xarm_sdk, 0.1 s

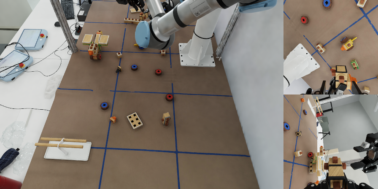R 411 -114 263, 87 48 -11, 19 -13 97, 32. L 447 -70 325, -42 -14 -90, 74 -63 -25, 57. Camera 385 1124 1007, 2 -57 -82, -100 -4 0
right.set_servo_cartesian([410.7, -114.0, 263.4, 96.3, -11.7, 117.7])
right.set_gripper_position(307)
left.set_servo_cartesian([447.2, -70.4, 325.2, -164.3, 21.5, 55.5])
left.set_gripper_position(548)

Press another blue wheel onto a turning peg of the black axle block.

right.set_servo_cartesian([404.4, -110.7, 267.4, 95.1, -13.9, 116.3])
right.set_gripper_position(0)
left.set_servo_cartesian([447.2, -70.3, 325.4, -164.3, 21.4, 55.5])
left.set_gripper_position(552)
